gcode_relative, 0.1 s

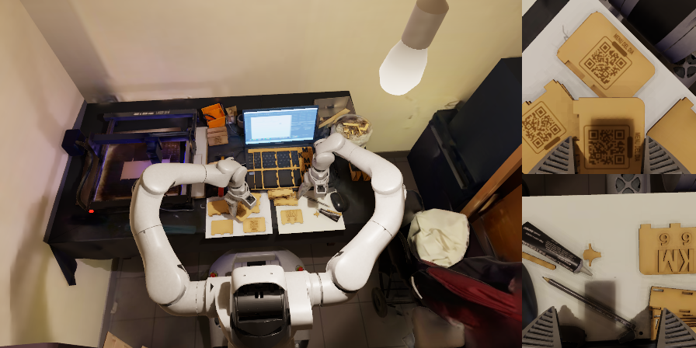R 500 -272 81, -1 0 -100, 3 100 0, 102. L 464 64 54, 0 0 -100, -70 72 0, 67. Camera -165 7 1399, 52 -3 -86, -7 -100 0

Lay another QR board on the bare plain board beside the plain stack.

T1 G91 G1 X0.0 Y0.0 Z0.0 A0.0 B0.0 C0.0 S104.2
T2 G91 G1 X-10.7 Y14.6 Z-1.2 A0.2 B0.3 C7.7 S63.5
